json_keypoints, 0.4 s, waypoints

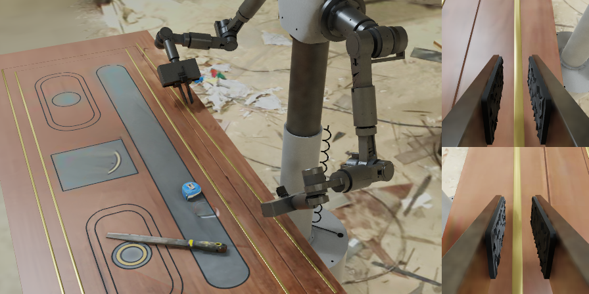R 403 -261 46, -3 76 -64, 100 4 0, 18. L 376 470 48, 4 -77 -64, -100 -4 -1, 17. Base. Camera 1130 1841 1370, -31 -76 -57, -92 38 0
{"right": {"points": [406.2, -352.7, 123.4, 383.8, -261.6, 46.2, 421.5, -260.3, 46.1]}, "left": {"points": [371.1, 562.3, 125.1, 357.0, 469.6, 47.9, 394.0, 471.2, 48.1]}, "base": [0.0, 0.0, 0.000]}

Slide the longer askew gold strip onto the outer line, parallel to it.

{"right": {"points": [406.6, -354.7, 110.4, 384.8, -263.5, 33.0, 423.1, -262.4, 33.1]}, "left": {"points": [368.1, 562.6, 108.5, 353.6, 469.8, 31.4, 391.7, 471.6, 31.6]}, "base": [0.0, 0.0, 0.001]}
